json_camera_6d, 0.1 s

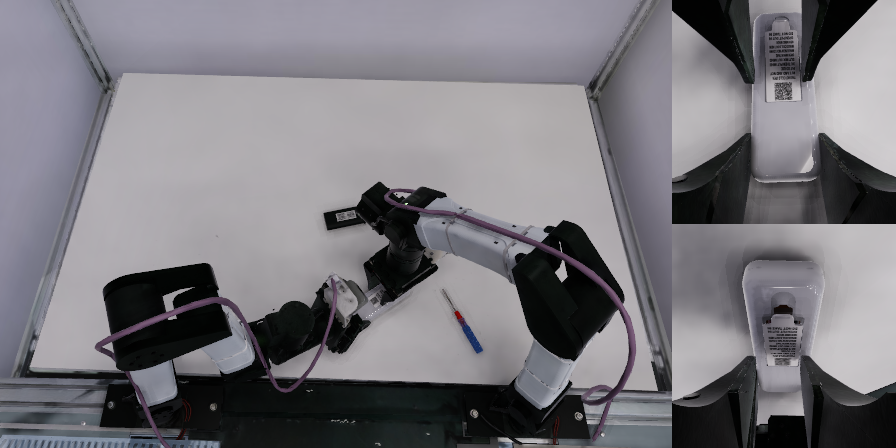R 84 122 970, -1 48 88, 58 72 -38, 34. L 40 162 971, 79 -30 53, 55 73 -40, 46. Camera 945, 0 -49 -87
{"right": {"position": [0.084, 0.122, 0.970], "rotation": [0.812, -0.510, 0.283, 0.584, 0.716, -0.382], "gripper": 0.034}, "left": {"position": [0.040, 0.162, 0.971], "rotation": [0.264, -0.610, -0.747, 0.549, 0.732, -0.403], "gripper": 0.046}}

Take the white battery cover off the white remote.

{"right": {"position": [0.085, 0.126, 0.976], "rotation": [0.812, -0.510, 0.283, 0.583, 0.715, -0.384], "gripper": 0.033}, "left": {"position": [0.041, 0.162, 0.971], "rotation": [0.263, -0.609, -0.748, 0.549, 0.732, -0.403], "gripper": 0.031}}
